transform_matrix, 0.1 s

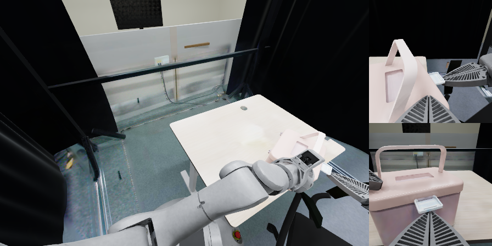R 288 -545 112, 87 37 -34, 39 -92 0, 0. L 292 -426 157, 32 -83 -46, -93 -36 0, 0. Base. Camera 53 25 627, 71 0 -70, 0 -100 0
right matrix: 0.309 0.388 0.868 0.288 0.129 -0.922 0.365 -0.545 0.942 -0.001 -0.335 0.112; gripper: 0.000
left matrix: 0.166 -0.933 0.319 0.292 -0.427 -0.360 -0.830 -0.426 0.889 0.001 -0.458 0.157; gripper: 0.000
base: 0.000 0.000 0.000

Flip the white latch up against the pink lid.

right matrix: 0.306 0.392 0.868 0.288 0.137 -0.920 0.368 -0.545 0.942 0.007 -0.335 0.130
